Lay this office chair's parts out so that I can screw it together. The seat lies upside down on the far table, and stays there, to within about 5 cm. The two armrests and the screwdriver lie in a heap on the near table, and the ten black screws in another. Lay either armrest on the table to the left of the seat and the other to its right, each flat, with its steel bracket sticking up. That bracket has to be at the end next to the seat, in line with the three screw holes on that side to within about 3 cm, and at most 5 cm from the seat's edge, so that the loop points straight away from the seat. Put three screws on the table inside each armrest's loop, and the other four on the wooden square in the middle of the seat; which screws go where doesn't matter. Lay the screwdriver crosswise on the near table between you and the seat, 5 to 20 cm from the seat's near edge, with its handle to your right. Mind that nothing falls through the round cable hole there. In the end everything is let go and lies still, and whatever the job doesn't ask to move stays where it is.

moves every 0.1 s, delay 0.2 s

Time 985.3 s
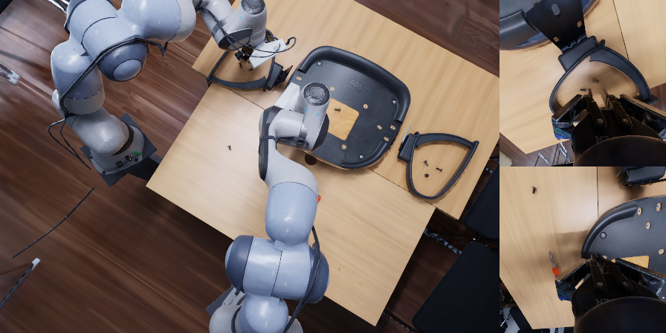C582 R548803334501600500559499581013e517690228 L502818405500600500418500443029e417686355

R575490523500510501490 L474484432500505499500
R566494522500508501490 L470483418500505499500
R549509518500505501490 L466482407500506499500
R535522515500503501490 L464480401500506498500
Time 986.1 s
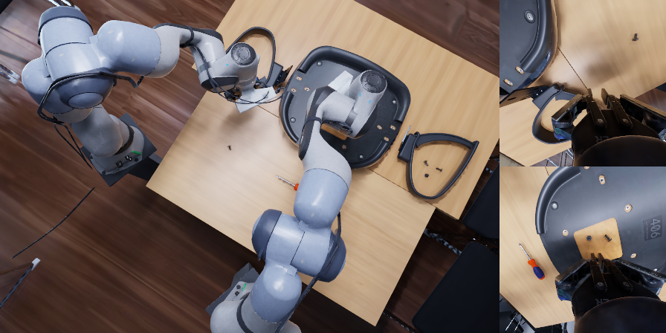C582 R581805341500600499573500568013e529704239 L492813362498600500411498455029e404675336

R509499506 L467483426499504497500
R509497505 L470484435499503497500
R509498505 L475492450
R508499504 L478499461499501498500
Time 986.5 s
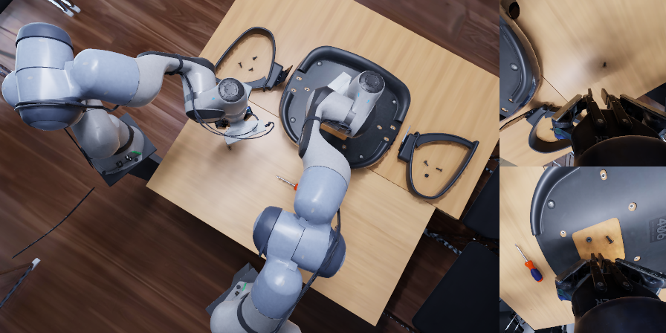C582 R582808342500600498573501568013e530706241 L485809336499600501408499462029e394672324

R508499504 L483506476
R508499503 L488510486498499499500
R508499503 L492507492497498498500
R508499503 L494504495497498498500
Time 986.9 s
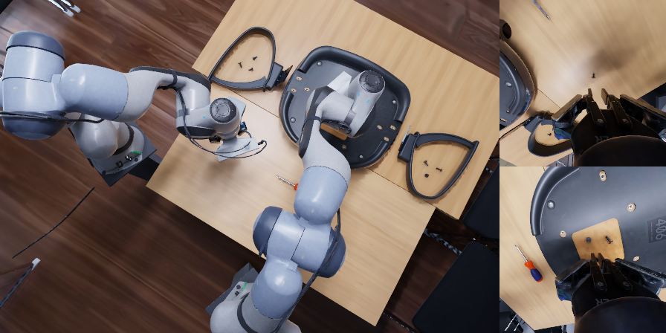C582 R582808342500600499573501568013e530706241 L481809325499600502406500465029e389671320

R508499503 L496503494497498499500
R508499503 L496502494497498499500
R508499503 L497501494497498499500
R506500503 L497501494497498499500
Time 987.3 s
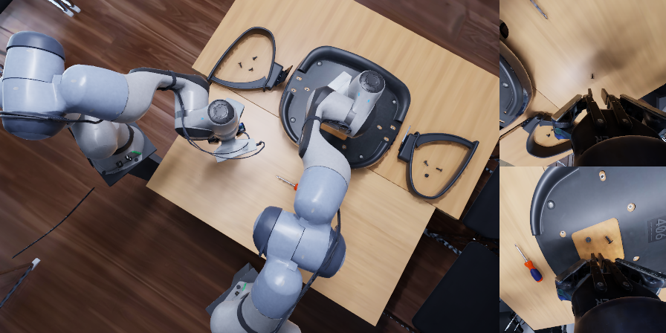C582 R582808342500600499573501568013e530706241 L480811325499600502406500465029e389671320

R504501503 L497501494497498499500
R501502503 L497501494497498499500
R500502503 L497501494497498499500
R500502503 L497501495497498499500
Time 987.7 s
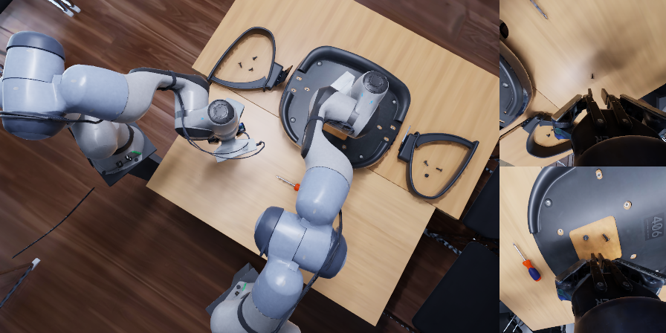C582 R584807342500600500573500568013e530707240 L480811325499600502407500464029e389671320

R500502503 L497501496
R500502503 L497500499
R499502502 L498499500
R499502502
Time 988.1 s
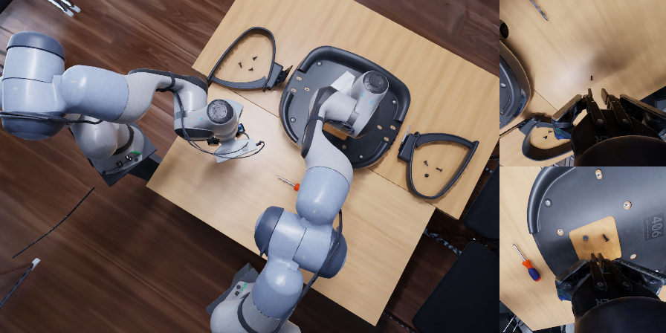C582 R584807342500600500573500568013e531707241 L480811324499600500407500462029e389671319

R499501502
R500501502
R500501502
R499501502
R499501502 L499499501
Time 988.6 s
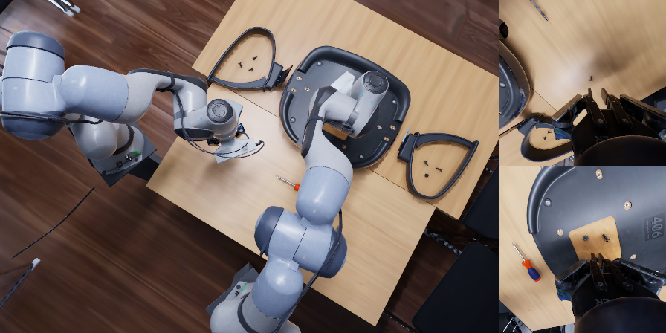C582 R584807342500600500573500568013e531707241 L480811324500600500408499462029e389671320

R499501502 L499498501
R499501502
R499501502 L499498501
L499498501
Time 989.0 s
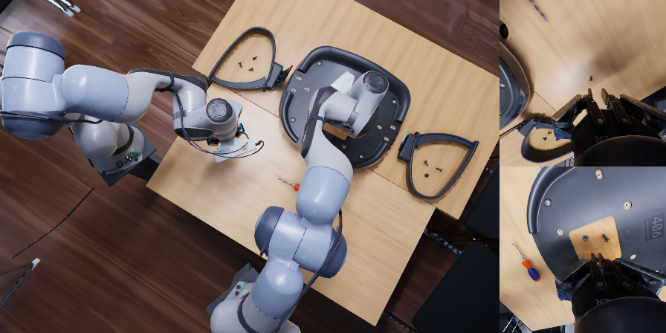C582 R584807342500600500573500568013e531707241 L480811324500600499407499463029e389671320

L499498501
L499498501
L499498501
hold
hold
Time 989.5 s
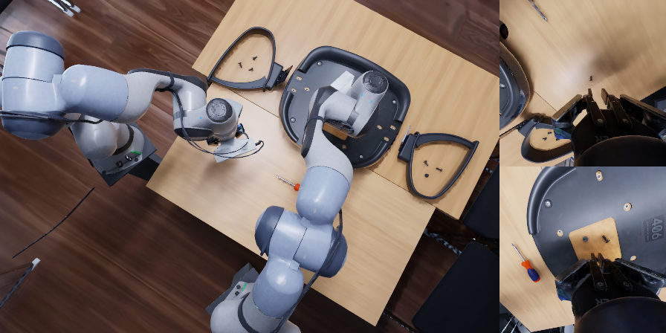C582 R584808343500600500573500569013e531707241 L480811324500600499407499463029e389671320

hold
hold
hold
hold
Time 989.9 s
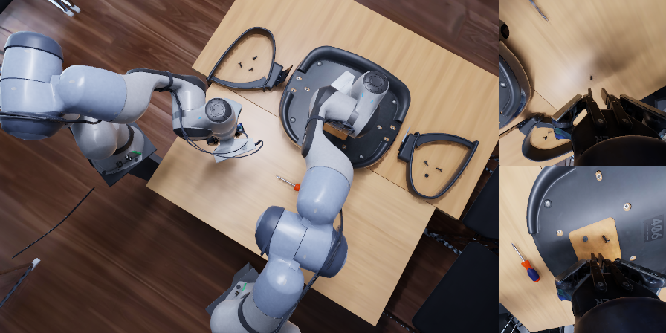C582 R584808343500600500573500569013e531707241 L479811324500600500407500463029e388671319

hold
R500507499 L501510499
R500514499 L501520499
R500518499 L502529499
R500520499 L503537498
R500517499 L505542498
R499512498 L506544499
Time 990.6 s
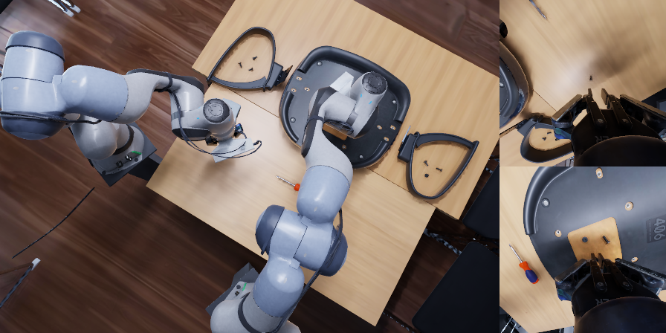C582 R584811343500600500573500569013e531709241 L479814324501600499407501463029e390671320

R499507498500500501516 L507542500
R499502498500500501516 L507540501
R499500498500500501516 L507536502
R499500499500500501507 L508532502
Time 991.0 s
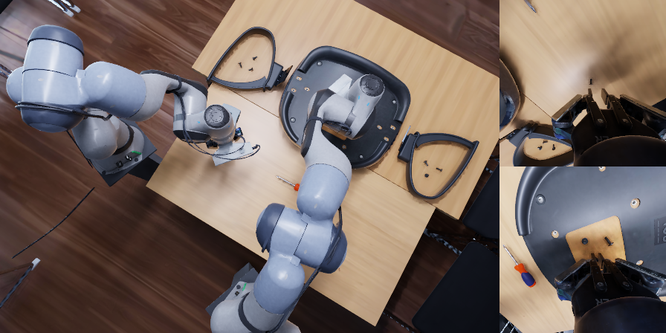C582 R584815343500600500572500569017e532710243 L478823323501600500407501463029e399673324

R498492499 L509528501
R498484499 L510524501
R499468495500500500506 L510521500
R499453489500501501506 L510518499
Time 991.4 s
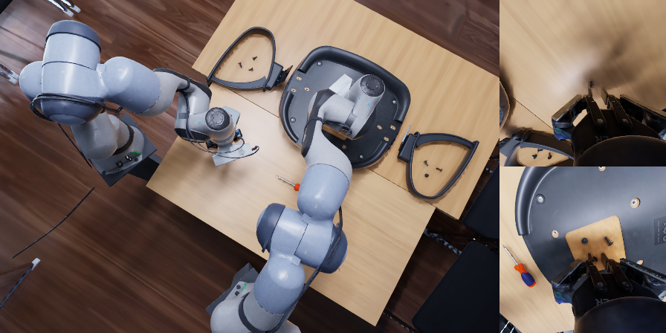C582 R584814343500600500572500569029e532710242 L478830324500600500407500463029e406675328

R502450469499501501535 L509516497
R506452449498501501529 L509514497
R510464423498500501540 L509512496500500500472
R512475401497500501539 L508511496500500500472
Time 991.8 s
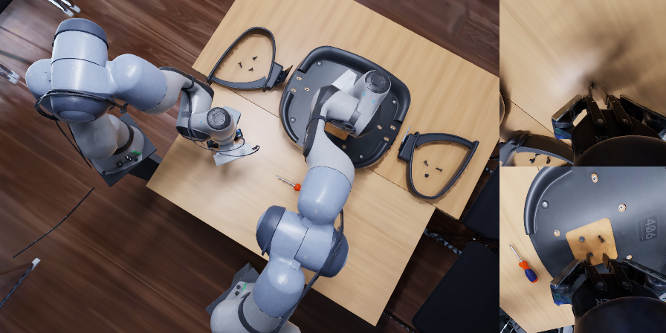C582 R586805344500600502573498569042e531706239 L478833325500600500407500463029e410676330

R511482388498500500526 L508510497500500500475
R510485383498500500513 L508510497500500500490
R507486382 L508508497
R505485384 L508505497
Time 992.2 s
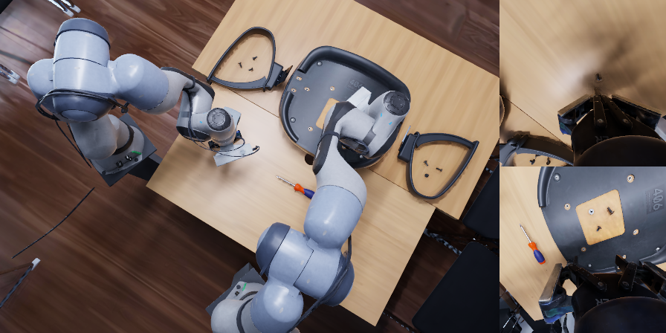C582 R593798323499600501573500568088e531693228 L478834325501600500407500463000e410677331

R503486393 L508497497
R502487403 L508489497
R499489419 L514472499500498500500
R498491431 L520455502
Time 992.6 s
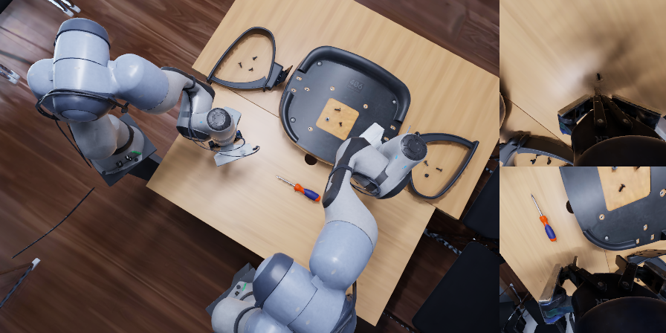C582 R600794294498600500573501568088e528681211 L479833324501600500407501463000e410676330

R495494448 L540443511501495498500
R494496459 L558437517502493496500
R493498472 L575442521501490495500
R493498480 L584451522500488496500
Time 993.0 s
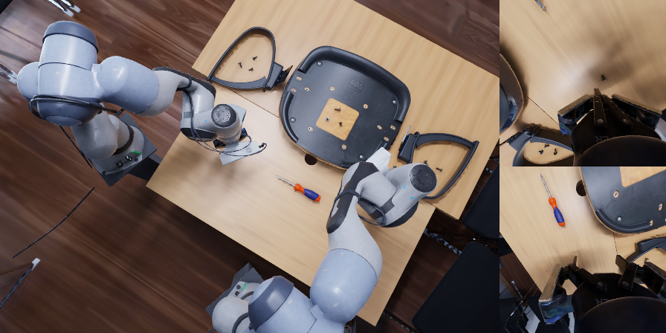C582 R602792277498600501574501568088e526676201 L486822325503600499408503460000e404674327

R493498484 L593469523498486496500
R493498485 L599485525498485496500
R494498486 L605502528498485496500
R494498486 L608514530498485497500
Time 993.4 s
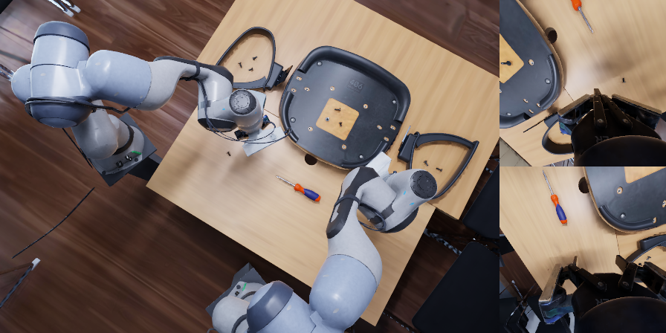C582 R602792275498600501573501568088e525676199 L508803330512599501413511451000e403674327

R494498486 L611518531498485497500
R494498486 L612517530498485497500
R493498486 L612512530499484496500
R493498487 L611507530499484496500
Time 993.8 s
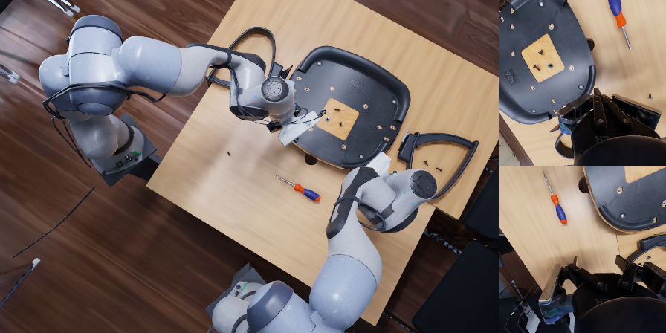C582 R602792274498600501573501568088e525676199 L536800337519598500422516440000e419681335

R494497491 L606503531500485496500
R496498494 L601501532500486496500
R497498495 L589505531501487497500
R498499496 L579510531501487497500
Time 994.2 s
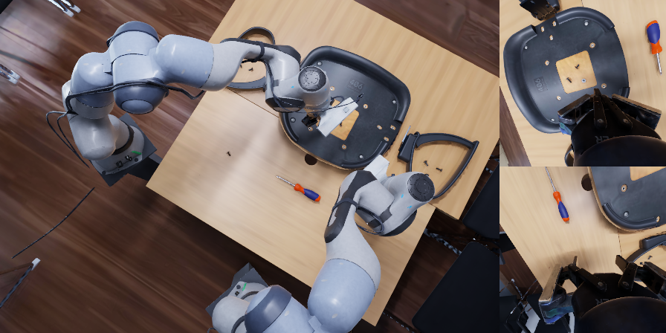C582 R601791272499600500573500569088e524675197 L565796342526597499431518430000e436695340

R498500496 L560527528501489498500
R498500496 L545542525502491499500
R498499496 L529548522503493501500
R498499496 L517546521503494502500
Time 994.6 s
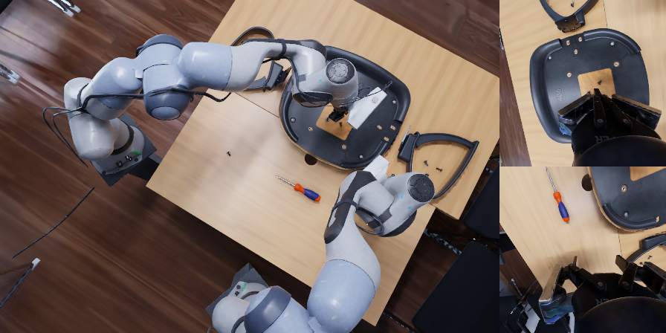C582 R601791272499600500573500569088e524675196 L585794346531595499438519424000e447709340

R498499496 L510535520503495502500
R498499496 L506524520504495501500
R498499496 L505517520504495501500
R498499497 L504515519504495501500
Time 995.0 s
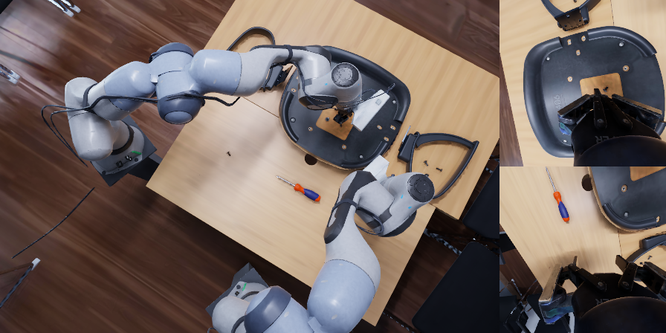C582 R601791272499600500573500569088e524675196 L590802347531595499439518423000e452718341

R497499498 L503516519504495501500
R497499500 L502518519504495502500
R498500501 L502519519504496502500
R498500501 L502519519504496502500
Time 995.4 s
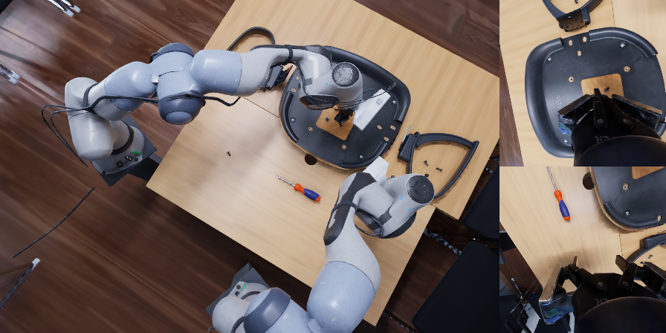C582 R601791271500600500572500569088e523675196 L590801347531595499439519423000e453718341

L501519519504496502500
L501519518504496502500
L501519518504496502500
L501519518504496502500
L501519519504496502500
R500500500 L500500500500500500500
R500500500500500500500 L500500500500500500500
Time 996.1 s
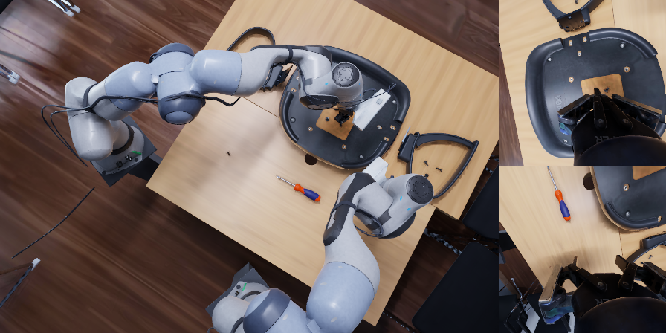C582 R600791271500600500572500569088e523674195 L590801347531595499440519423000e453718340

hold
L499503506
L497506509
L497508510
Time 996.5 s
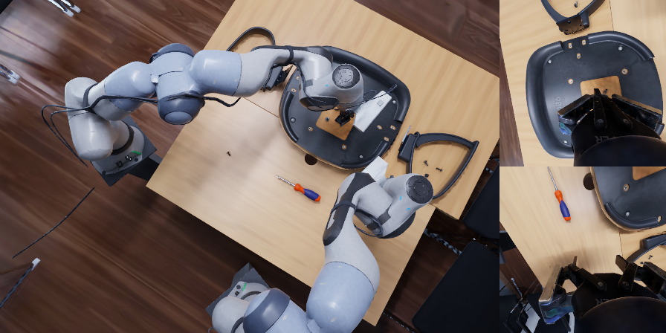C582 R600791271500600500572500569088e523674195 L591800345532595499439519423000e452718340

L497508510
L497508510
L497508510
L497508510
L497508509
L497508507
L498507503
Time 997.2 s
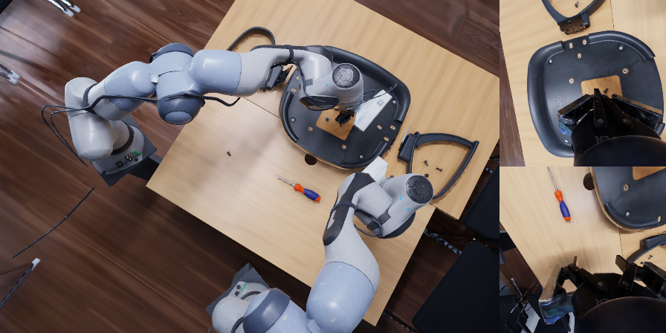C582 R600791271500600500572500569088e523674195 L591800346532595499439520423000e452718341

L499505500
L500502498
L500500498
L501499498
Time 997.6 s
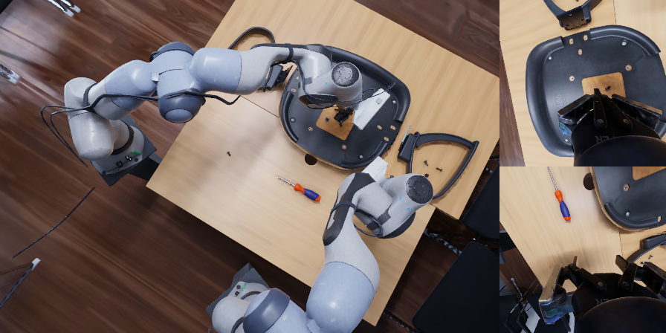C582 R600791271500600500572500569088e523674195 L590802348531595500439519423000e452719342

hold
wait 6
L500492500
L500484500
R493501503500500500493 L491473504500500500514
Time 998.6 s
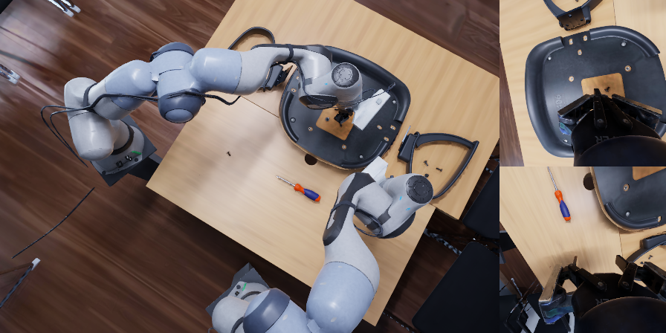C582 R600791271500600500572500569088e523674195 L590802347531595499440519423000e452718342

R486502506500499500493 L483463507500500500513
R468504512500499500475 L461467515500500500540
R453505518500499500482 L439476520500500501533
R434507526500499500460 L416486526500501502540
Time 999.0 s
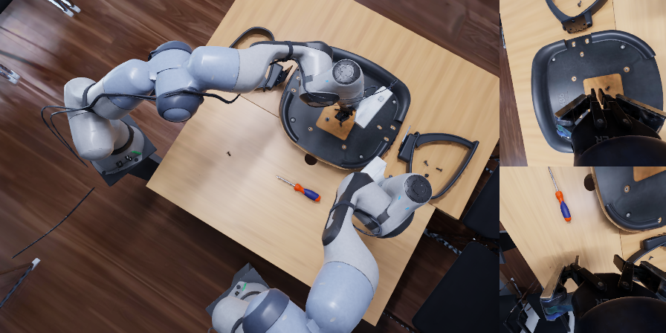C582 R599792271499600500572500570081e522674195 L590796348532595500440520422015e450715342

R421508530500499499476 L400493529500501501540
R413509532500498499466 L390496530499501501540
R410510532500498499483 L385496529498501500536
R410510531500498499487 L384495529498501500525
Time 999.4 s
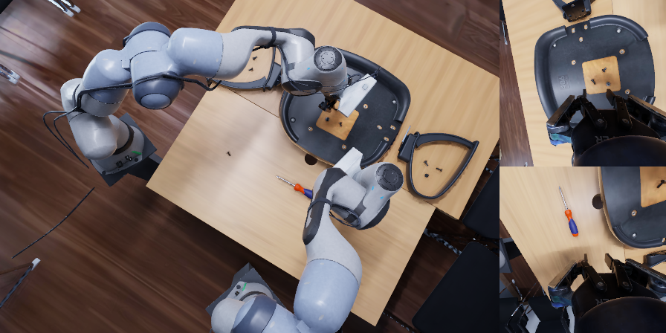C582 R580794279499600500570501571043e519673194 L574791357531595501440521422058e438700345

R412510531 L386494529499500499513
R414510531500499499500 L388494530
R414510532 L391493530
R415511533500499500500 L393493531
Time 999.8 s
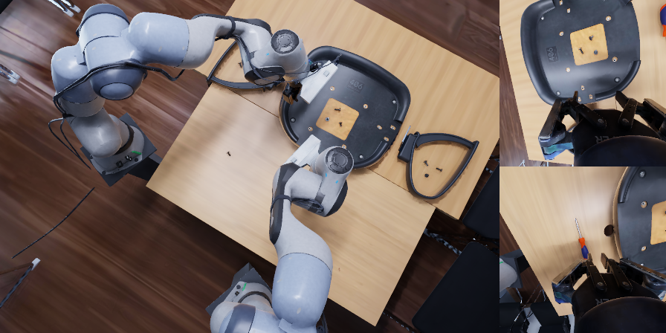C582 R552797289499600500568500574028e513673194 L544791366530596499439518423088e419684344

R415513535500499500500 L394491533
R415516537500499500500 L397490533501498497500
R414519540499499501500 L400489534502498497500
R415520543498499501500 L408489531502498497500
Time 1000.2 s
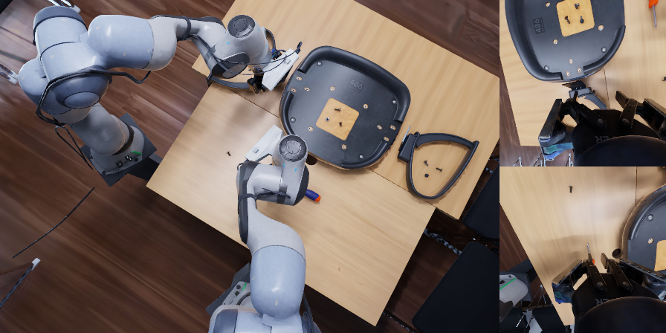C582 R525798297500600501565499576028e509673196 L516791374528596497438516423088e402675336

R417521546498499501500 L416489527501498497500
R425521545 L430489520500498496500
R432520542498499500500 L442490516500498496500
R446523536 L458490511500498496500
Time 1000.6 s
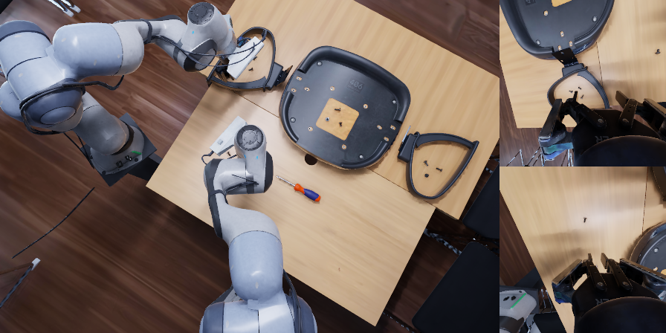C582 R498801306500600502563498577028e506675202 L490791384528596499438517424088e389671326

R458526530 L469491507499498496500
R474528522497501501500 L481491503499499495500
R486528516498502501500 L489492501499499495500
R493522513 L493492500499499495500
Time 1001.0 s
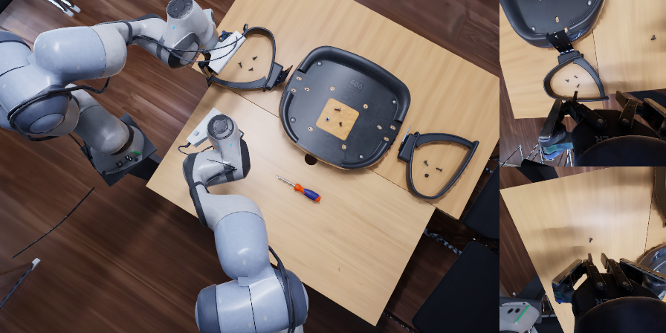C582 R482805313501600502561498579028e503678212 L478790388527596500438518423088e382671321

R496516511 L495492500499499496500
R496510510 L496492500499499495500
R496507510 L496492500499499495500
R496507509 L496492500499499495500
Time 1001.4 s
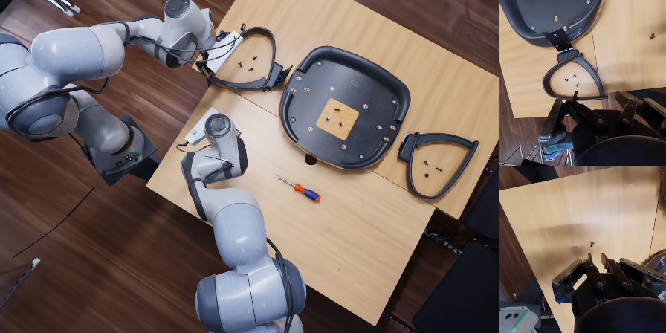C582 R481809314500600501562499579028e502680216 L477790388527596500438518423088e381671320

R497506506 L496492500499499495500
R498505503 L496492500499498495500
R500503500 L495492501499498496500
R500501499 L496493500499499497500
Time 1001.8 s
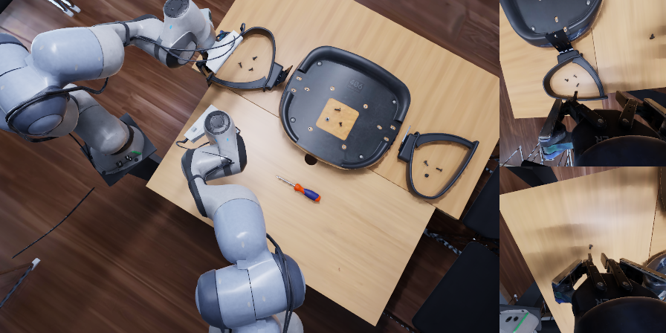C582 R480811316500600501563499578028e502682218 L477790388528596500438518424088e381671320

L497494500499499497500
L497495500499499497500
L497495500499499497500
L497495500499499497500
L497495500499499497500
L497495500499499497500
R501500498 L497495500499499497500
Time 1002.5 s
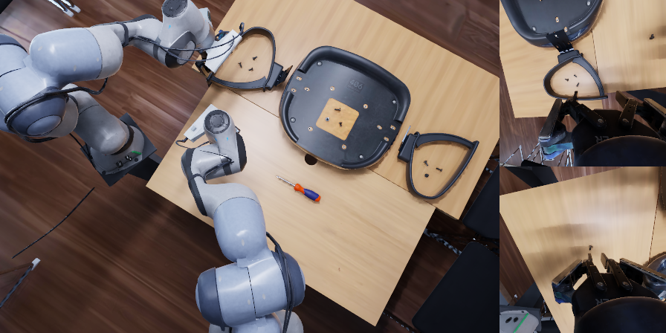C582 R479811317500600501563499578028e502682219 L477790388529596500438519423088e380671320

L497496499
L499497499
L500498498
L501499498
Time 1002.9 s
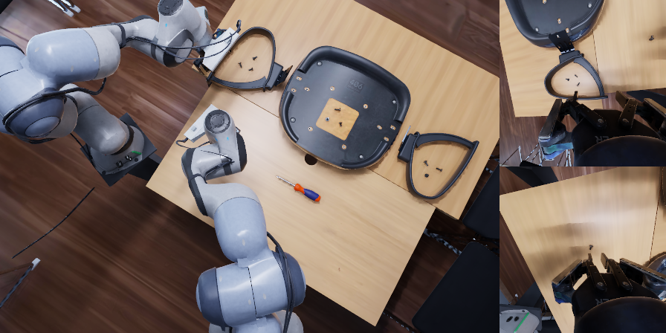C582 R480811316500600501563500578028e502682219 L476789388531595500440519423088e379671319

L501500498
L501500498
L501500498
L502500498
L502500498
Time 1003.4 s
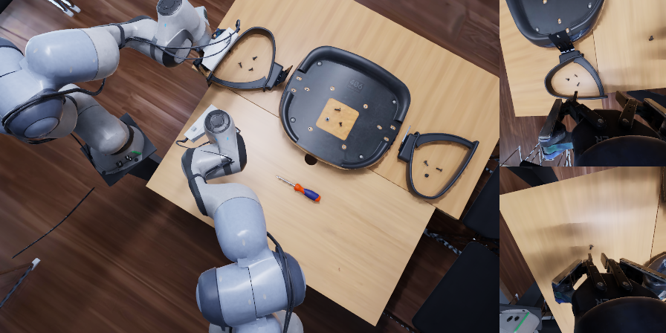C582 R480811316500600500563500578028e502682219 L476788388531595500440520423088e379671318

L501500499
L501500499
L501500499
R500510501 L502499499
R500519501 L502499498
R500528502 L502499498
R500535503 L502499499
R499538505 L501499499
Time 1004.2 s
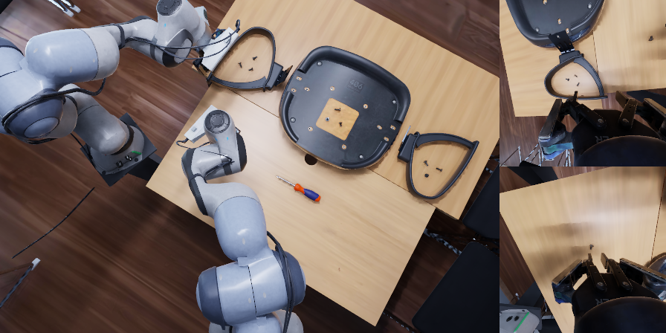C582 R480813316500600500563500578028e502683220 L476788388531595500440520423088e379671318

R500538505
R501535505
R502531505
R502527506
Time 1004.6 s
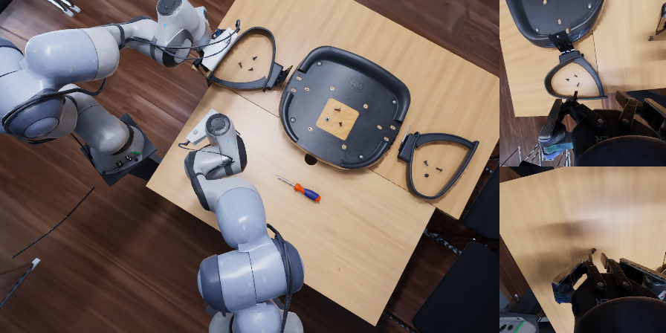C582 R479823316500600499563501578028e502686225 L476788388531595500440519423088e379671318

R501524506
R501520505
R501517505
R501514505
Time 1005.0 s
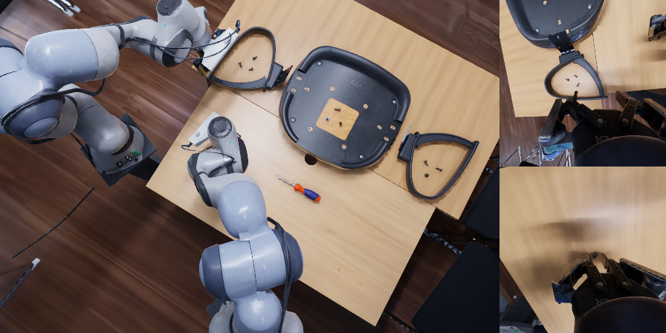C582 R479831316499600499563501578028e503690230 L476788388531595500440520423088e379671318

R501511505
R501509505
R501507504
R500506504502500499473e489503502
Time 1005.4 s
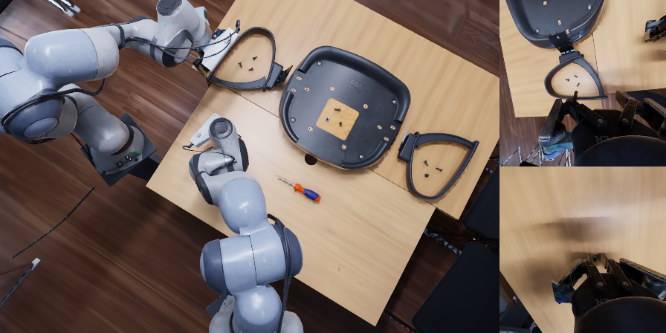C582 R479835316499600499563502578028e503692232 L476788388531595500440520423088e379671318

R500504504502500499473e489502501
R500504504502500499474
R498504502501500500487
R498502501501500501487
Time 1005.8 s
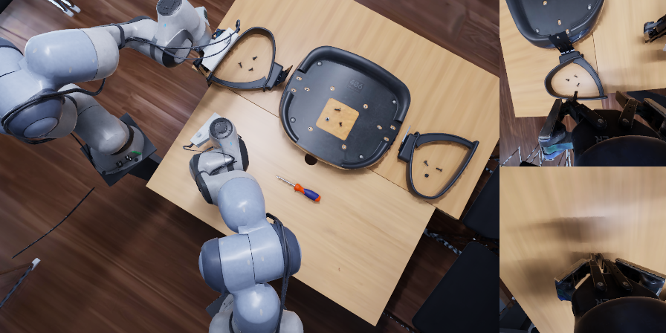C582 R480835317500600499563501578014e502692232 L476788388531595500440520423088e379671318

R499500501501500501487
R499492501
R499485501
R505469502
R511453502501501501490
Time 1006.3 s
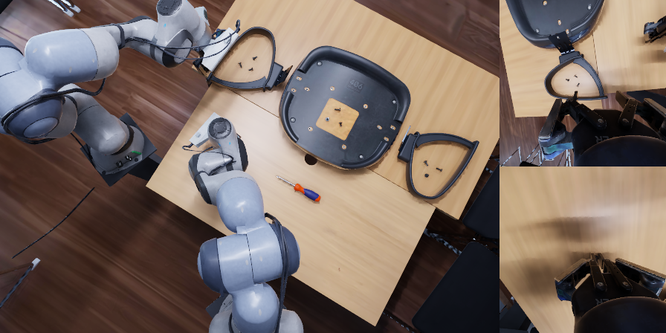C582 R480835317501600499562500578014e501692232 L476788388531595500440520423088e379671318

R531441506500502501490
R549435509500503501490
R566437513500504502490
R575443515500504503490
